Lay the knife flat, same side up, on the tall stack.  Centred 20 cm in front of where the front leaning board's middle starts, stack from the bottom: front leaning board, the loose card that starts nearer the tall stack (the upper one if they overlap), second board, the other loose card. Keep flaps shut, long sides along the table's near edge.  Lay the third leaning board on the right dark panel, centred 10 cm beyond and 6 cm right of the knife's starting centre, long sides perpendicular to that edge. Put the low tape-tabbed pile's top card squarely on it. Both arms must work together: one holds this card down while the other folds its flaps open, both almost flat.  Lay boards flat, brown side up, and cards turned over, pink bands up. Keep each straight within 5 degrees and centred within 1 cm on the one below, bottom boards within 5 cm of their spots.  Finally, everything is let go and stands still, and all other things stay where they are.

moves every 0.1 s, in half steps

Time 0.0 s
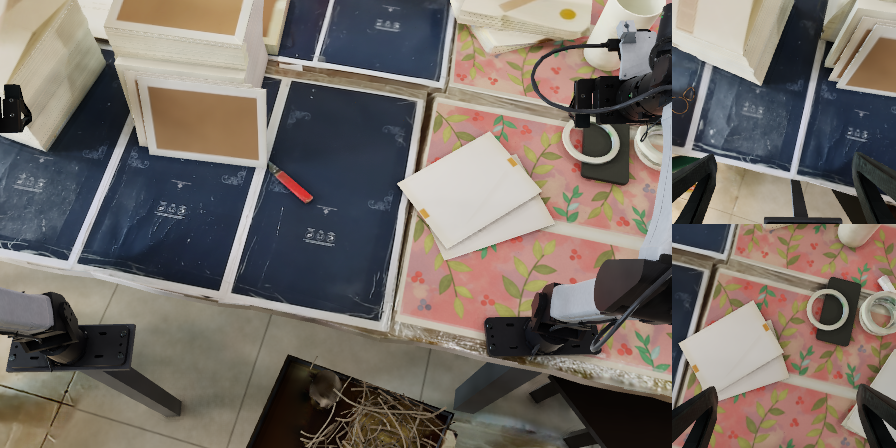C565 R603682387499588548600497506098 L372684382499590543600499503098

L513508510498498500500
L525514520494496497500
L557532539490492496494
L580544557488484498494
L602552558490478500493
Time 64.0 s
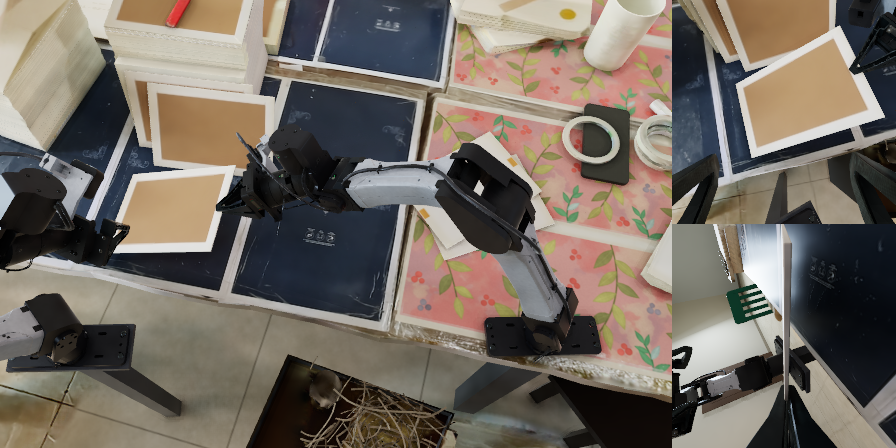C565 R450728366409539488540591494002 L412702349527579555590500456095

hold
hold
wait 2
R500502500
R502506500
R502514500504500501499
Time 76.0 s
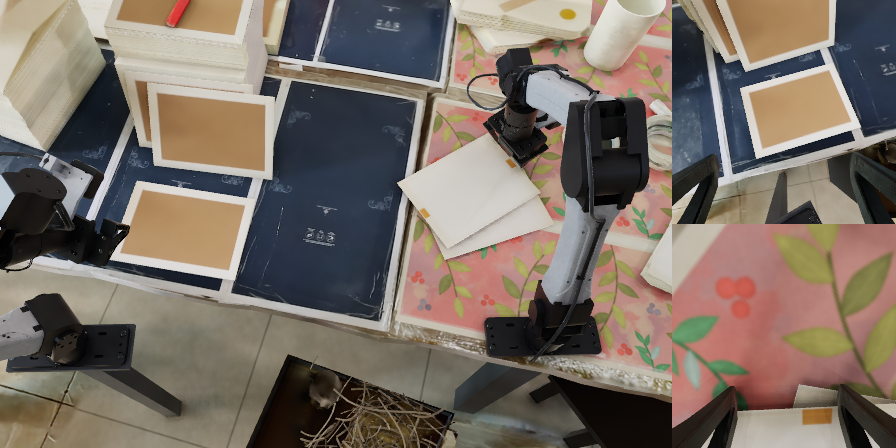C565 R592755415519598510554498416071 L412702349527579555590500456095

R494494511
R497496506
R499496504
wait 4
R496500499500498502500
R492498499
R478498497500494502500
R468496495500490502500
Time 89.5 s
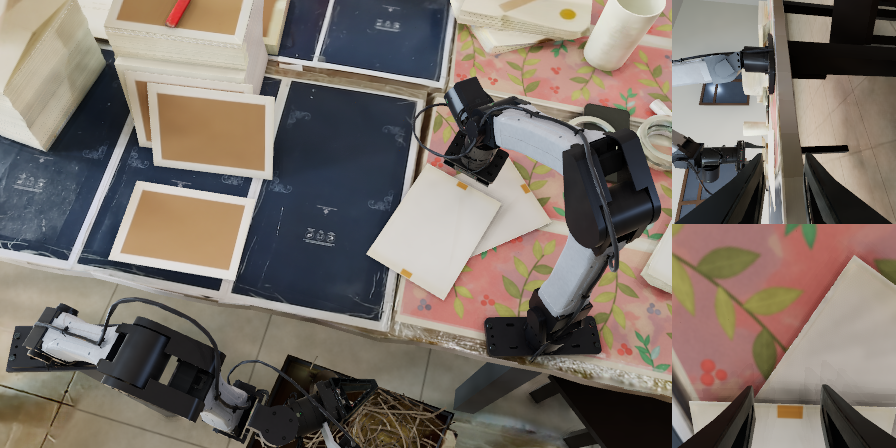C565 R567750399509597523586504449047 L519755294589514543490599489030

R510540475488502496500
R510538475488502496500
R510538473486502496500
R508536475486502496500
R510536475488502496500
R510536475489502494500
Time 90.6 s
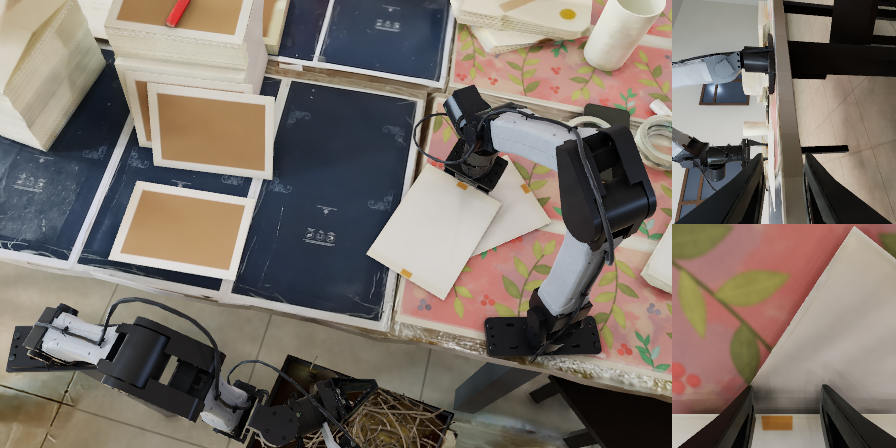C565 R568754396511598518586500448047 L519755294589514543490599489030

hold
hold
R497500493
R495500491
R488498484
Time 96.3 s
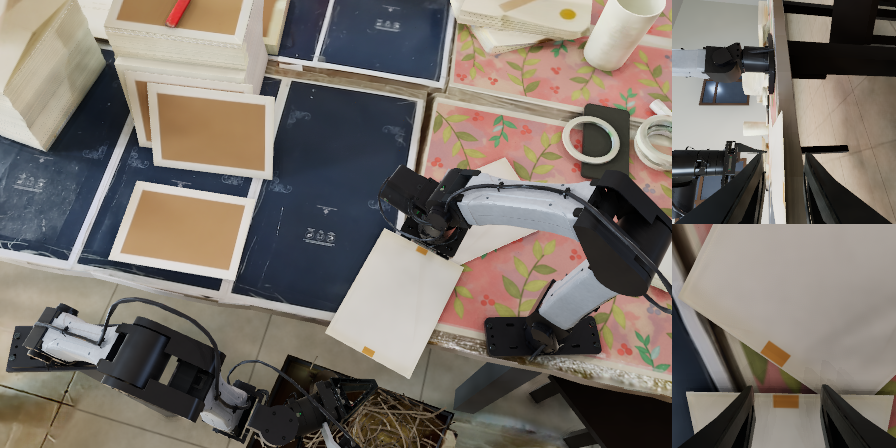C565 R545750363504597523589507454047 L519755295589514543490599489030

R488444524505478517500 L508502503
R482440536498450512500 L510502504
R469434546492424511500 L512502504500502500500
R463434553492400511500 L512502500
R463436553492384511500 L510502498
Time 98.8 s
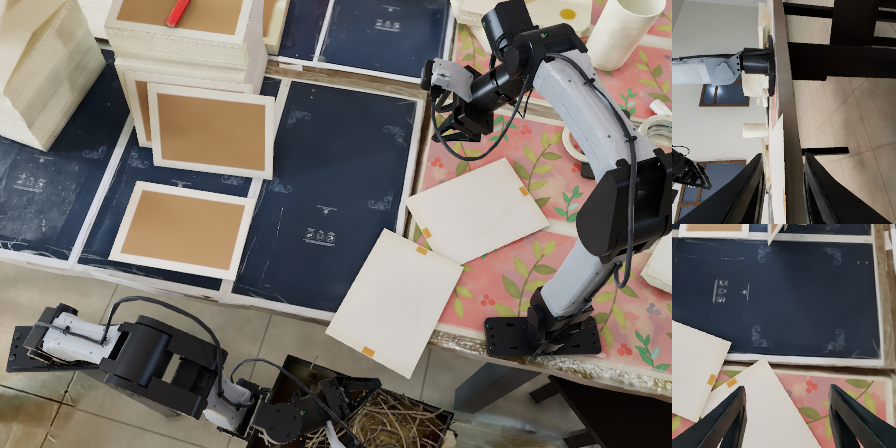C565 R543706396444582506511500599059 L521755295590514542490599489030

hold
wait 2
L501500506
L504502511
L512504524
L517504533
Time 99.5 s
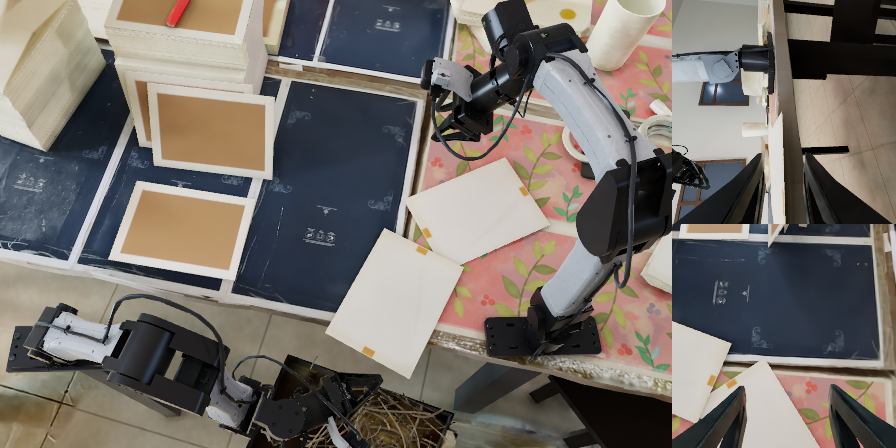C565 R543706396443582506511500599059 L522755298589514543490599489030

L519504535
L519504531
L519504523
L517504521
L512502514
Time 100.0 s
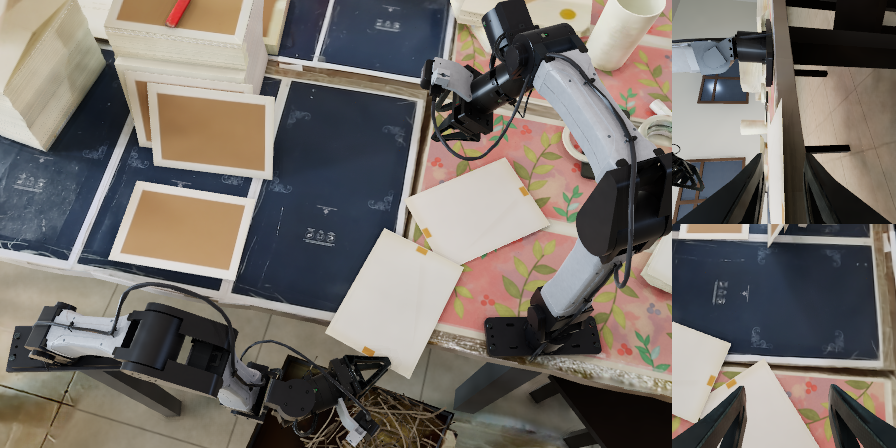C565 R543706396443582506511500599059 L525756305589514544490599489030

L509502509
L506500501500502498486
L504500499500502498486
L502500498500502500493
L502496498
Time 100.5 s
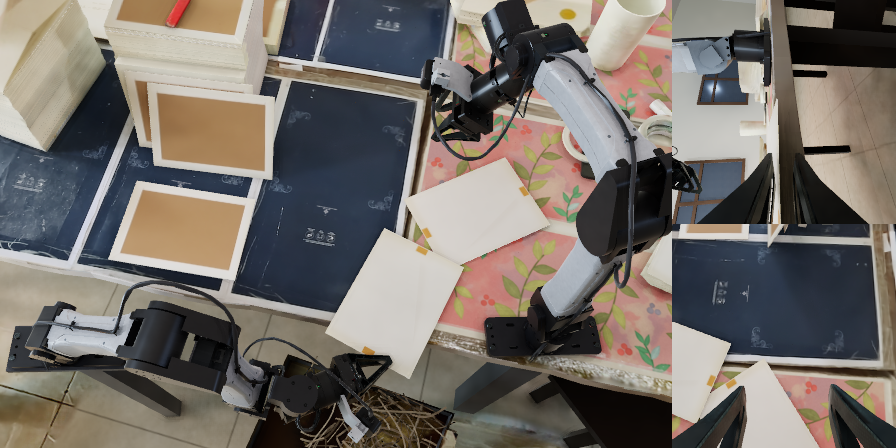C565 R543706396443582506511500599059 L526757306589514543489599489017

L502496498
L502494500
L500494500500500498490
L500496500500500498490
L500496500
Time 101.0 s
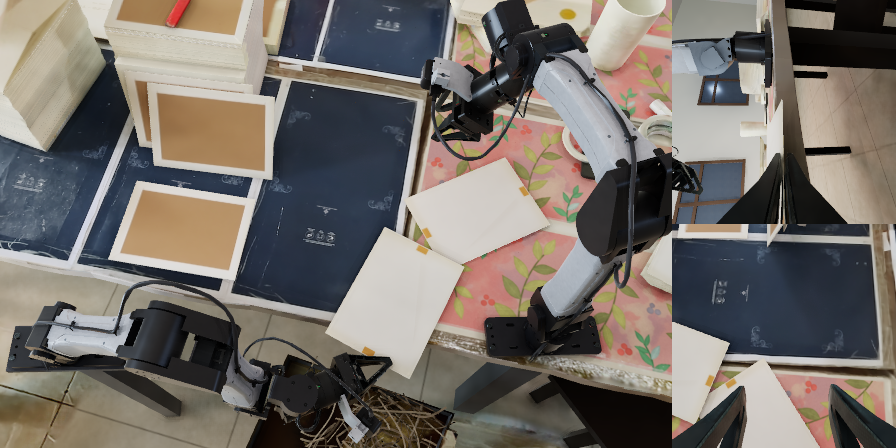C565 R543706396444582507511500599059 L526757306589514543490599489005

hold
hold
hold
L500500500500500500495
L500500500500500500495
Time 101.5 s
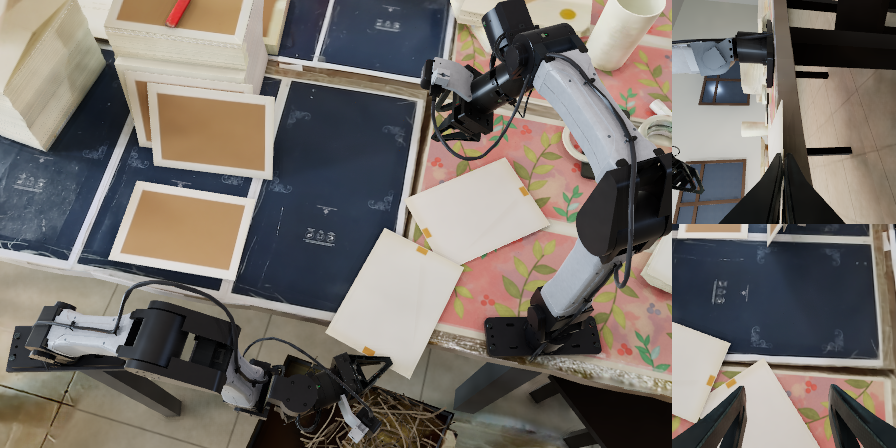C565 R543706396444582507511500599059 L527757306589513543490599489004

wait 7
L498494500
L498488500
L500464500506500503497
L500440500515502506497
L500400500544506517497
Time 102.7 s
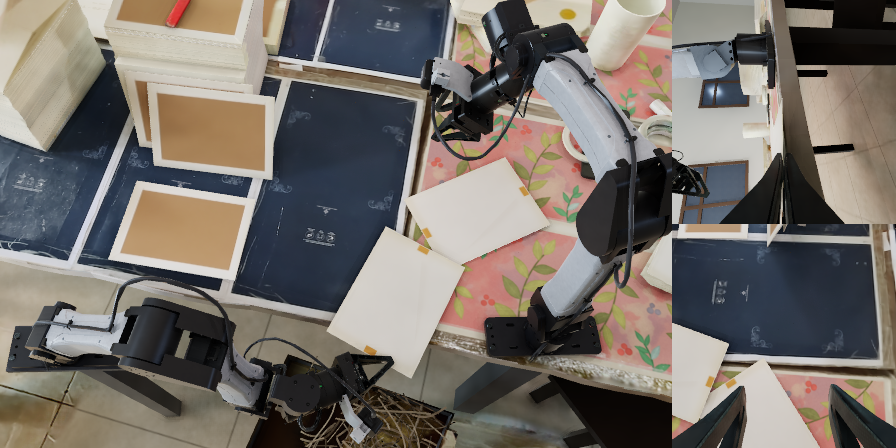C565 R543706396444582507511500599059 L527753305589515543486599494003

L498368502571508527497
L483348516578508522498
L471334530573508513498
L450344551549504497498
L434356563527502484498
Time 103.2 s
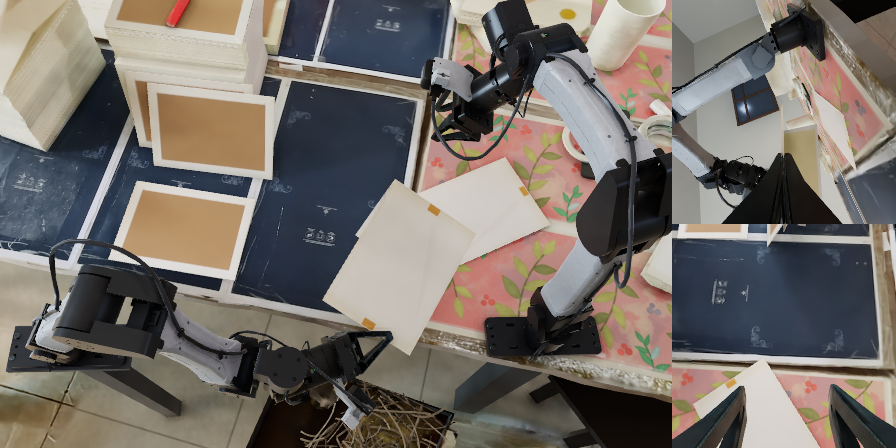C565 R543706396444582507511500599059 L523727312589508544477593529002

L420368562512500474498
L412374559505502470498
L403378552501504468498
L395382549499504465498
L390394544496504463498
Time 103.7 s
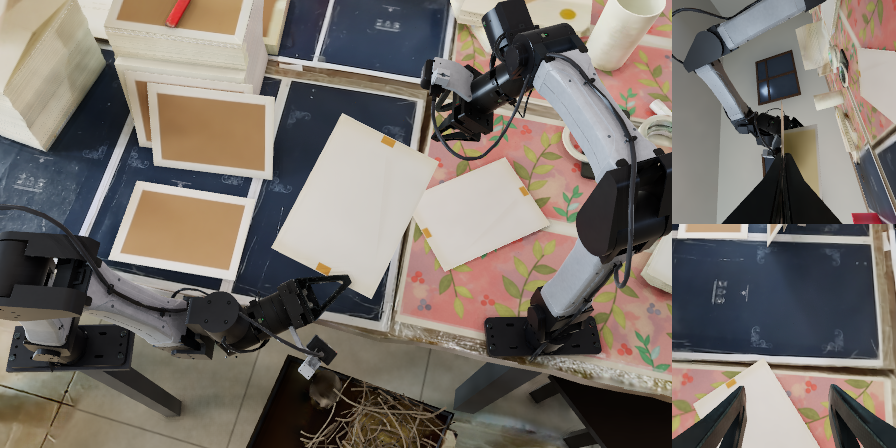C565 R543706396444582507511500599059 L505703326588489546497596529002

L389406539490506462498
L407434540462514456498
L423452541439522450498
L443476540408532443498
L453486539386538438498
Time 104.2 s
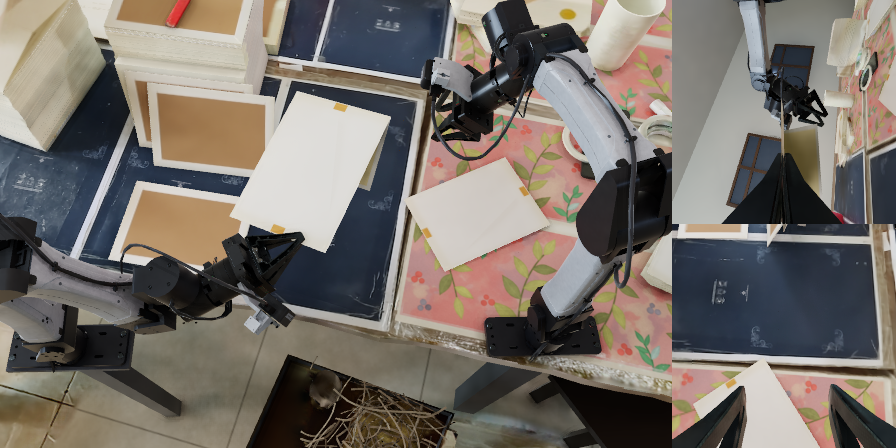C565 R543706396444582507511500599059 L489693337586479547526597497002

L458488538373542430498
L460492536366544427498
L460498534364546426498
L458498534362546426498
L457498532362546424498
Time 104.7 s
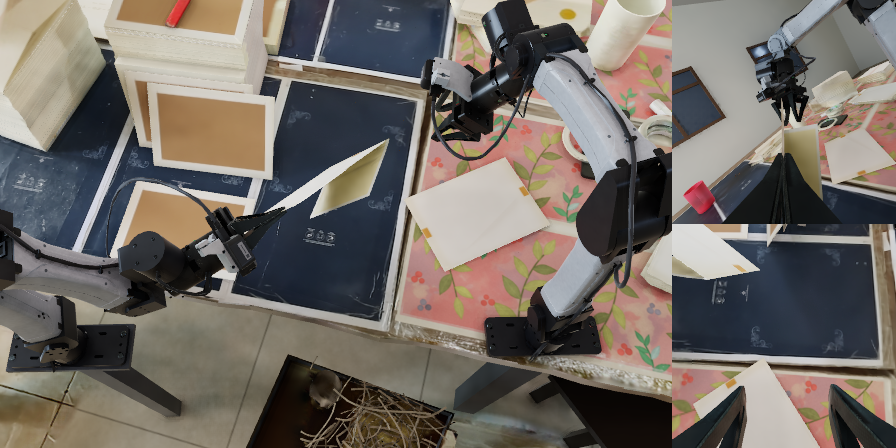C565 R543706396444582507511500599059 L482692348586480547551543426002

L455498529362546422498
L470500514402534442498
L482498497441524465498
L492498489472516484498
L489496490489508492498
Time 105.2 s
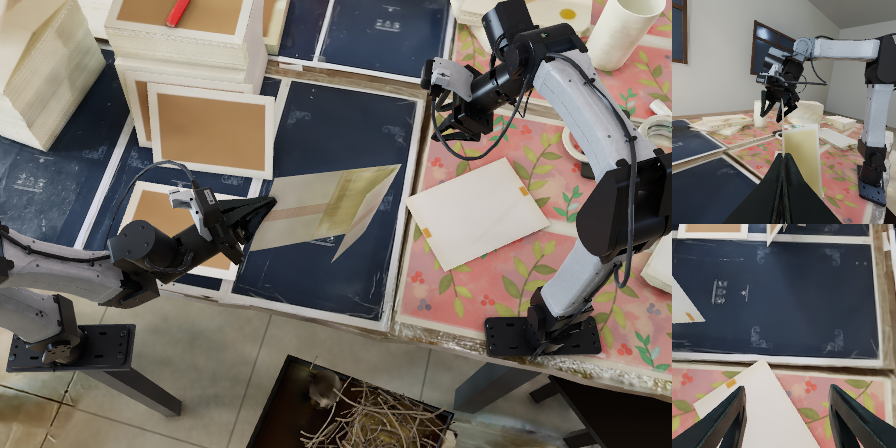C565 R543706396444582507511500599059 L478692352587480545543487411002

L489496492497504495498
L489496492
L491496495
L495494495
L496496497
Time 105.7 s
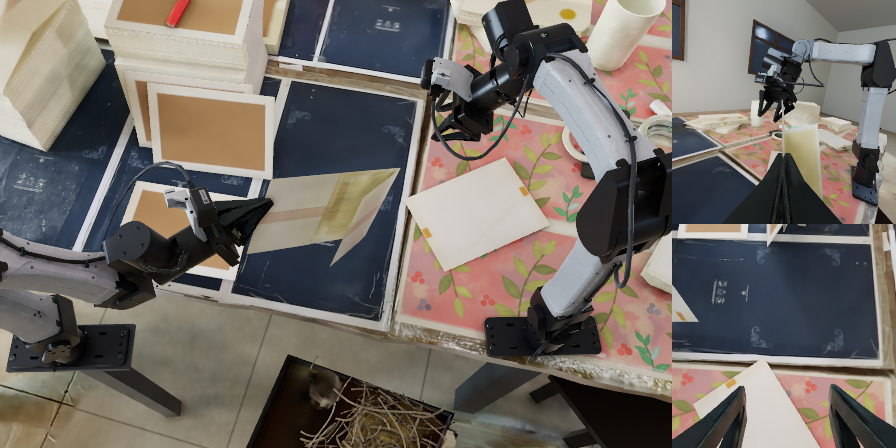C565 R543706396444582507511500599059 L477691351587479544542484410002

hold
hold
hold
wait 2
L488502514461510480498
L474506526421520460498
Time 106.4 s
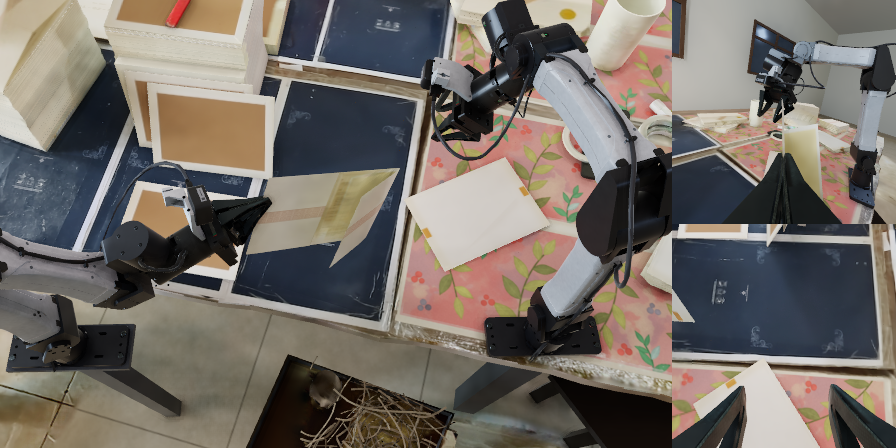C565 R543706396444582507511500599059 L475691353587478545540476411002

L464506535390530440498
L462510535373536430498
L465514531366540427498
L465514527362542422498
L457518528373538432498
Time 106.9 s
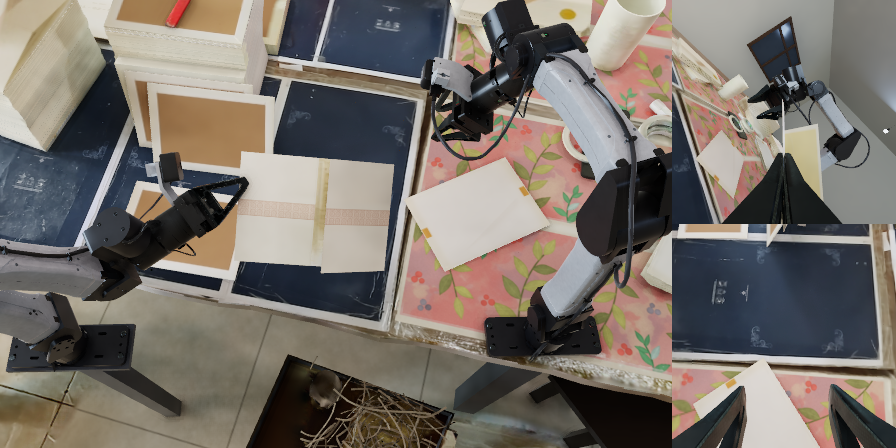C565 R543706396444582507511500599059 L466693361584476548503412452002

L449526529384536442498
L429536529415526471498
L417546528442520495498
R484506502 L410548522471518516498
R465510505502500502500 L413548515488518526498
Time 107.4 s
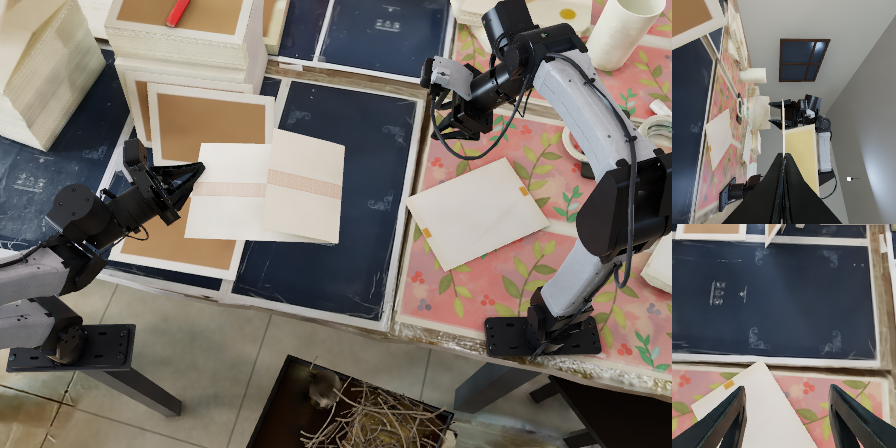C565 R543705398443582509512498599059 L445702373583492555493400496002

R423522502503500505500 L413554511496522536498
R386538494501498506500 L414554509504524541498
R363554473493498507500 L416546509512526542498
R360564460487502506500 L421524512522528540498
R363562446485504508500 L424508519528528539498
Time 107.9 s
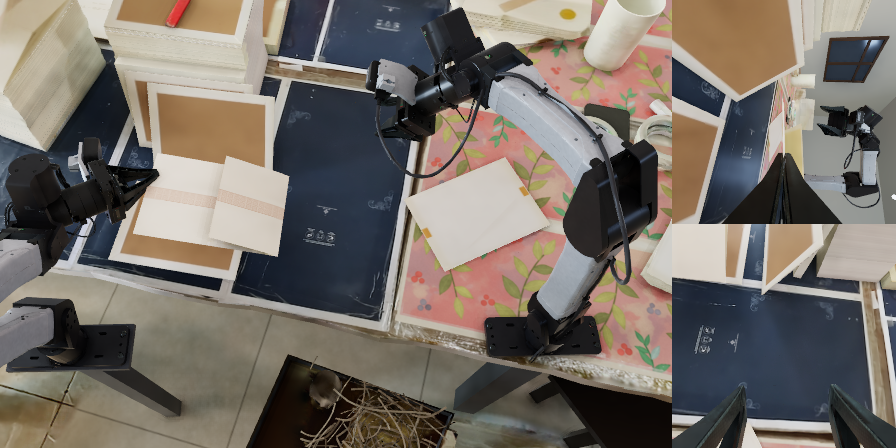C565 R516708398434574514508488599059 L422719379583521551519402510002

R364556438485506508500 L426508523531526537498
R370554425484506510500 L438506523537524534498
R373552418482506509500 L447508526540522530498
R387552408480504509500 L466518521535518524498
R395550407480504511500 L481526517528514516498
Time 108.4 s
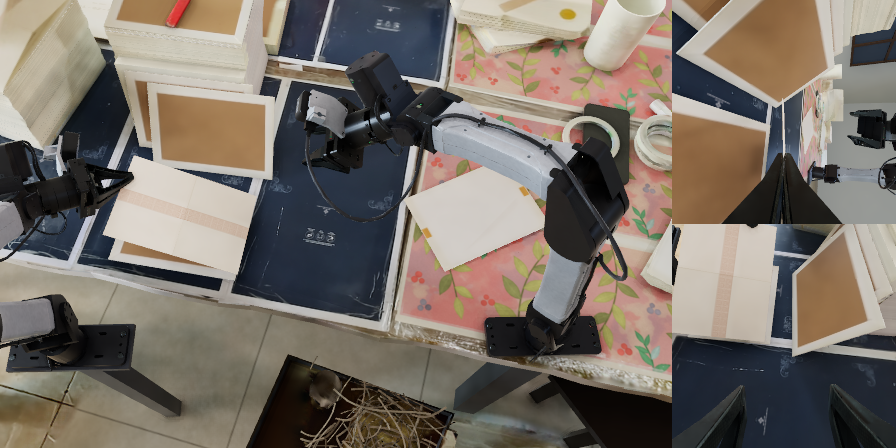C565 R486711385423563511506491599059 L410726381583532546536407500002

R425548420481504505500 L492522511519510509498
R451546436480506501500 L497518508512508504498
R479542462484506496500 L500512500504506499498
R495538479489506492500 L502510498
R502536486493504493500 L503506496
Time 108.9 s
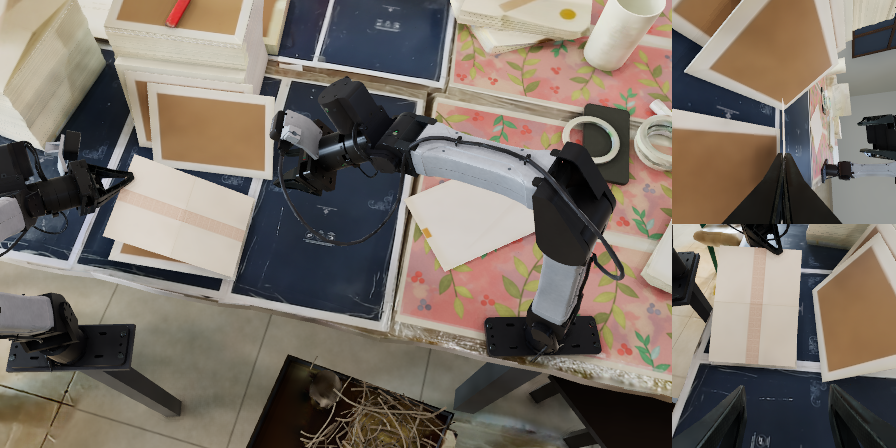C565 R477712377420559508508498600059 L410728383583532546540409492002

R502534484495502493500 L503506496
R502534484495500491500 L503504496
R502534484495500491500 L501504496
R502526486497500493500 L500504498
R504520490
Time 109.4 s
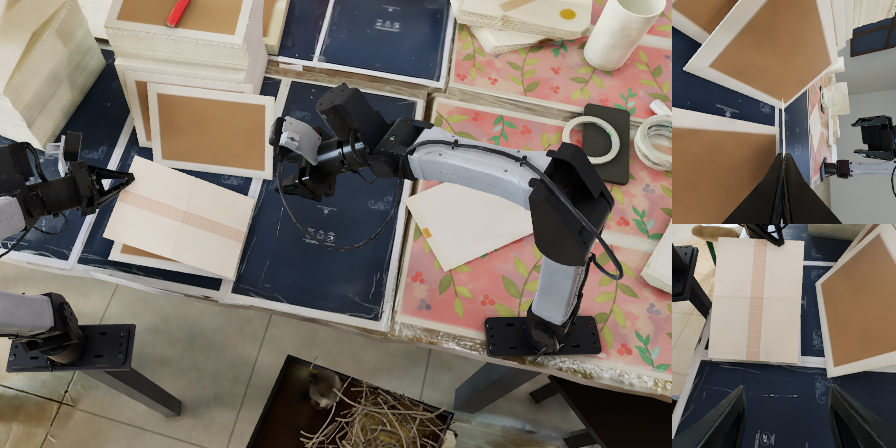C565 R477716375422562507509499600059 L410729383584531545538408492002

R503510496
hold
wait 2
L498502502
L496504501
L491510505500498502498
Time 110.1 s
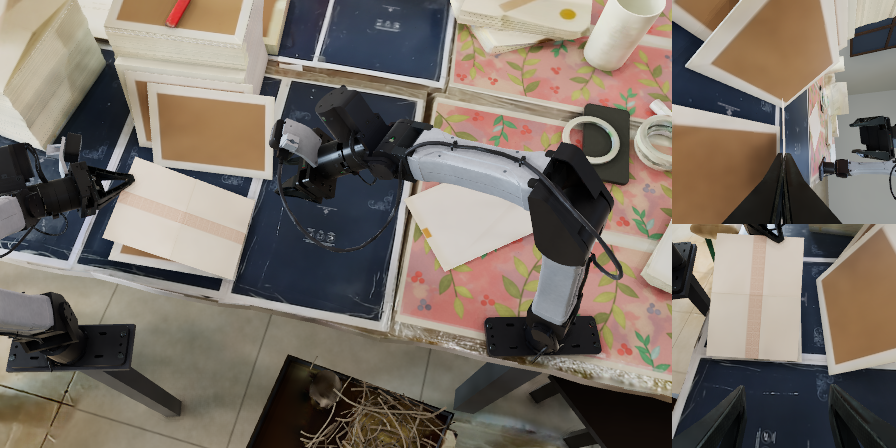C565 R478716375422562508509499600059 L409730382584531544538408493002

L487512506
L489512506502496502498
L491510507
L495508505502498500514
L498510502
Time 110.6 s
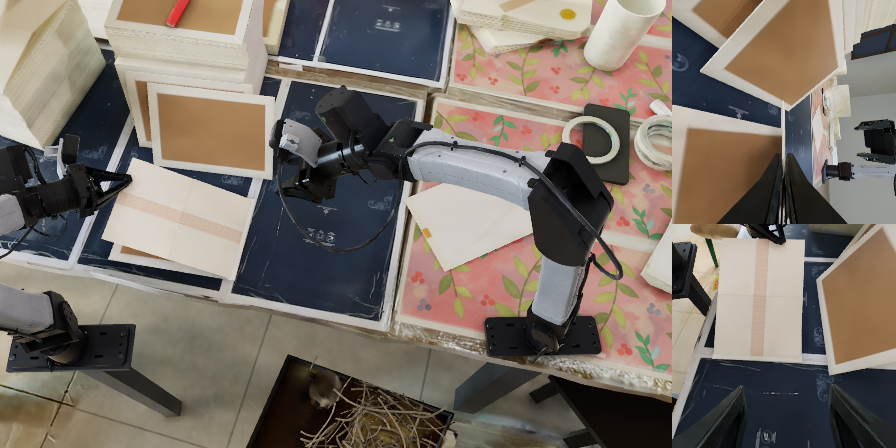C565 R478716375422562508509499600059 L408732383583531546538408493010

L500506500
L500502500500500500495
L500502500500500500505
L498502500500500500507
L498504500500500500521
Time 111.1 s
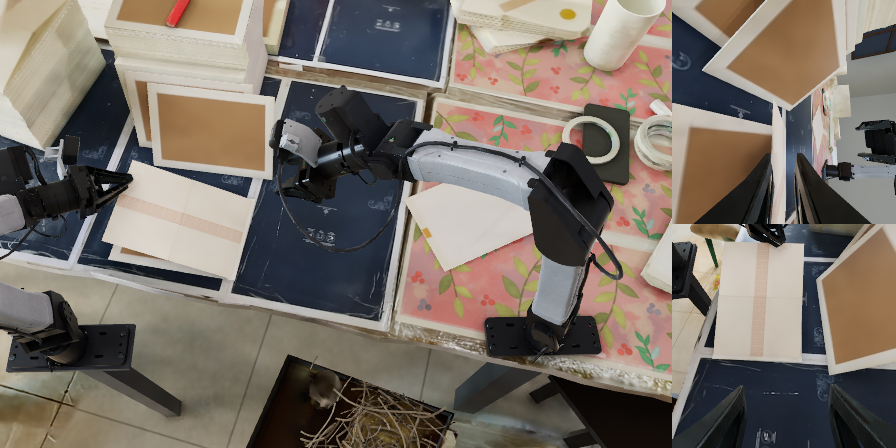C565 R478716375422562508509499600059 L408733383583531546538408494023

L500504500502500500517
L500506500502500500527
L500508500500500500520
L500512500498500500527
L500512500498500500519
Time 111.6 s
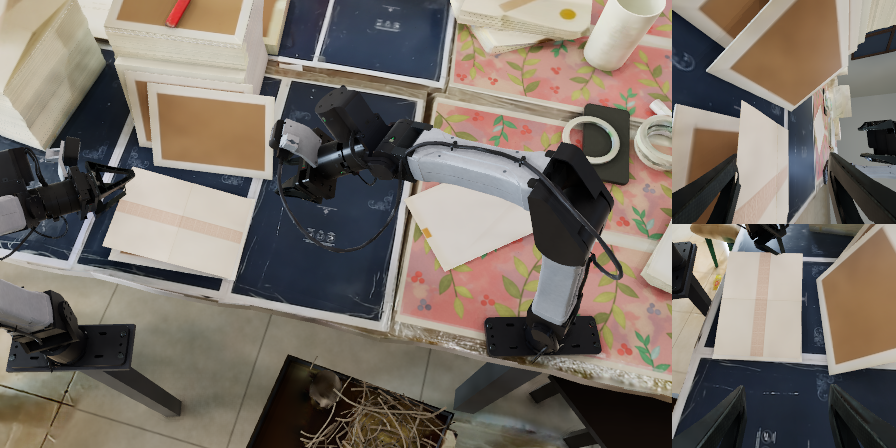C565 R478716375422562508509499600059 L407734384583531546538408494068

L500516498500500500521
L498520500500500500514
L496526499498500500514
L494528501500498500508
L484520502502494502506
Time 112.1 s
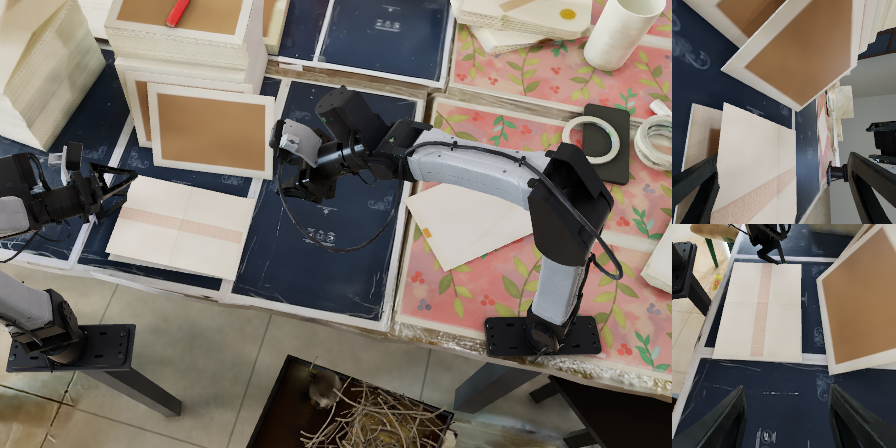C565 R478716375422562508509499600059 L406739384583531547538408494093

L475512502500490500500
L465502507500488502500
L460498508500486500500
L464480509502488502500
L468462511504490503500
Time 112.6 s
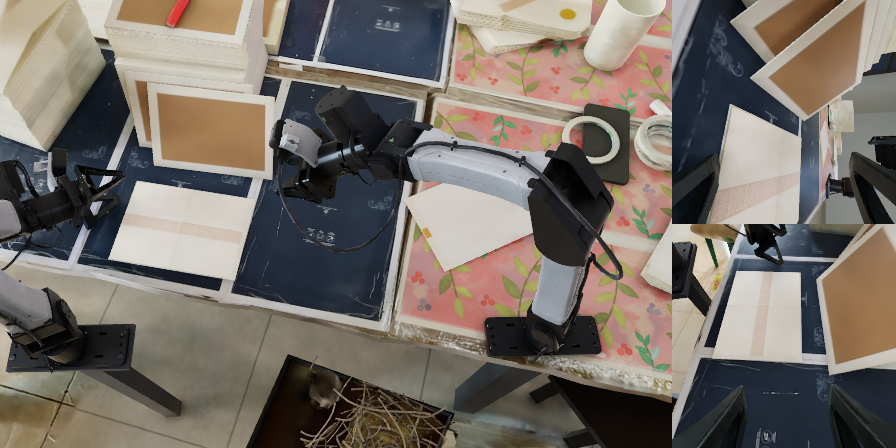C565 R478716375422562508509499600059 L400740383578532553537407502094

L488434514505496509500
L503412523509502518500
L538418516508512538500
L568436508504520555500
L581448486507524574500
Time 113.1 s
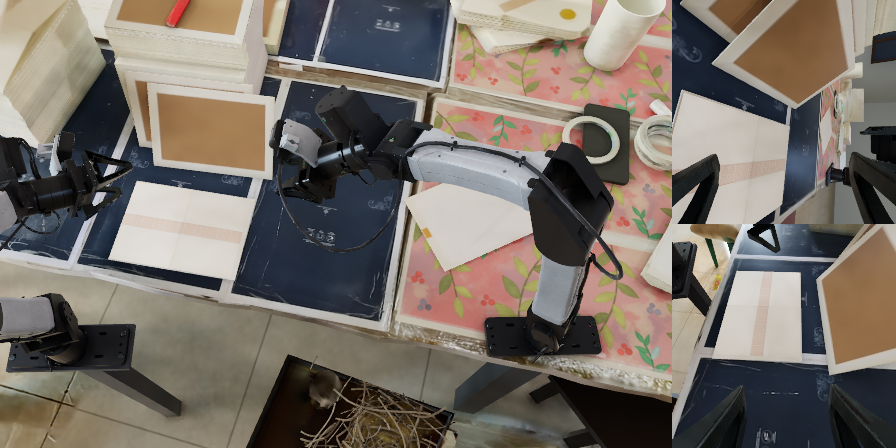C565 R478716375422562508509499600059 L409728381578545543549413502094

L575452473511522587500
L552446453522520592500
L531438444532518592500
L498426435543518590500
L474414431551516587500
